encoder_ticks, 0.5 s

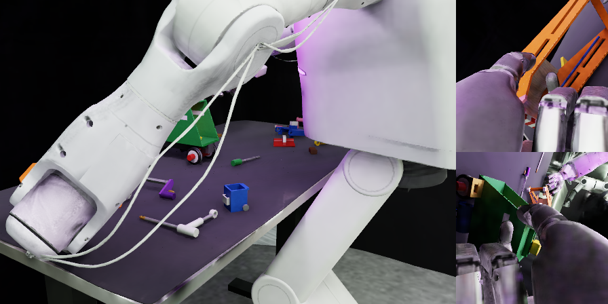R joints 94 -42 -19 70 -45 33 7, 484 -113 182, -49 69 -53, -82 -15 56, 14, tips -36 -84 196, -33 -102 193, -18 -75 99, 1 -78 91, 19 -87 80. L joints 49 -66 -7 39 26 57 -2, 400 494 82, 51 -83 21, 34 -3 -94, 24, tips -43 79 196, -41 111 196, -17 75 101, 3 76 93, 21 82 84. Camera -227 922 338, 54 -80 -26, -83 -56 0
3121,1567,1836,2840,1532,2419,2127,14,-36,-84,196,-33,-102,193,-18,-75,99,1,-78,91,19,-87,80,2609,1293,1969,2494,2346,2698,2029,24,-43,79,196,-41,111,196,-17,75,101,3,76,93,21,82,84

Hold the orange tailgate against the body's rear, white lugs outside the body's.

3121,1567,1836,2840,1532,2419,2127,16,-36,-84,196,-33,-102,193,-18,-75,99,1,-78,91,19,-87,80,2616,1286,1970,2519,2339,2679,2033,26,-43,80,196,-41,111,196,-17,75,101,3,76,93,21,82,84
